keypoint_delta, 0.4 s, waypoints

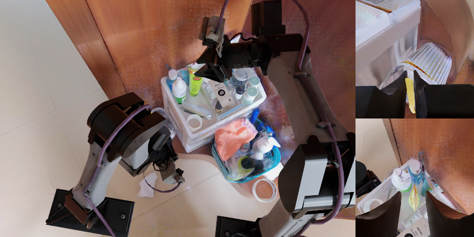R 54 611 337, -88 45 17, 18 -2 98, 34. L -31 926 219, 50 83 26, -71 56 -43, 9. Camera 1028, 0 95 31, 100 0 0

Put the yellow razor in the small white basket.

R491460417516518572559520565 L500500500507495504494505497
